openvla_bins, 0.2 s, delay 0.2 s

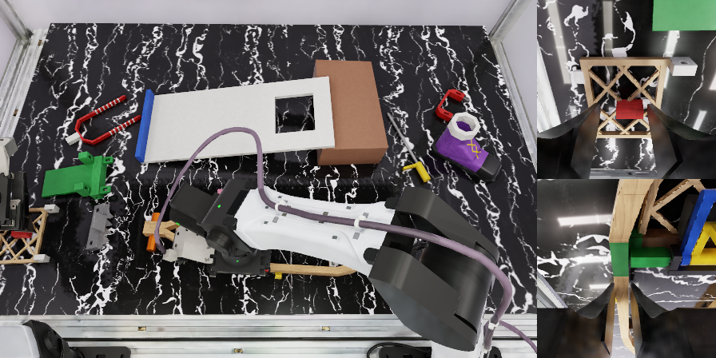R -13 156 711, -2 45 89, 6 -89 45, 13. L -466 83 725, -3 17 98, 100 -4 4, 47. Camera 724, 1 -45 -89

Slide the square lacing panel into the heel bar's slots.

128 128 128 128 128 128 0 128 129 128 129 128 128 141
